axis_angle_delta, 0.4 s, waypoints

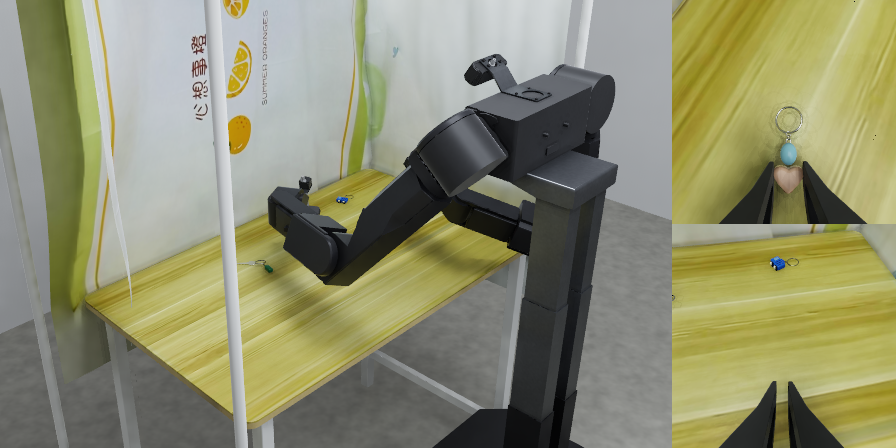R 396 -144 80, 78 -14 -61, -19 -98 0, 9. L 555 51 26, 26 -52 -81, -89 -46 1, 21. Camera -795 1345 1044, 61 -64 -47, -72 -69 0

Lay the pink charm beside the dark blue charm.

right position: 0.0 0.0 0.0; gripper: 1.0
left position: 0.2 -0.1 0.6; rotation: -0.77 -0.61 0.18 0.9; gripper: 0.9
